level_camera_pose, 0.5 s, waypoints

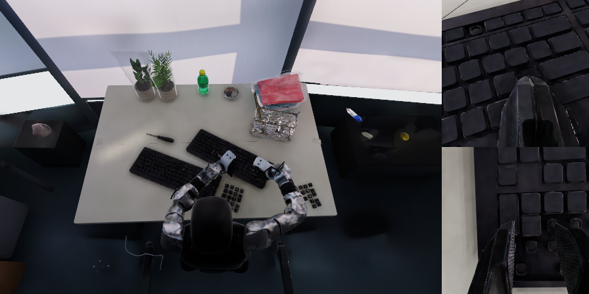R 190 1092 426, -46 86 25, 50 2 87, 30. L 73 1107 500, 59 58 56, 68 1 -73, 0. Camera 1129, 1 89 46, 100 -1 0
R547773357454586525550502587030 L518777375559558556568501427000

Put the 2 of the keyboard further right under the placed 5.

R547776357454585525549501587030 L515783372555564553570500428000
